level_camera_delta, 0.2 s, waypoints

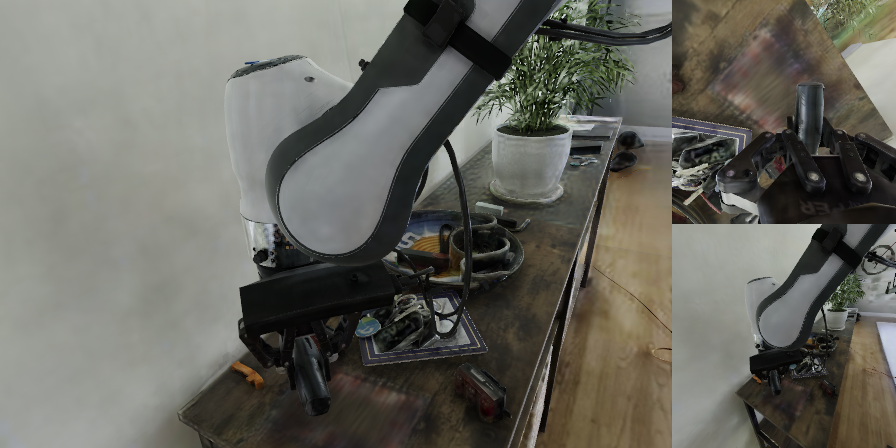R -60 378 396, 1 100 0, -97 1 -25, 36. Camera 431, -3 42 90, 100 7 0

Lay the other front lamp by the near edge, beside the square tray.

R507486495499500500464
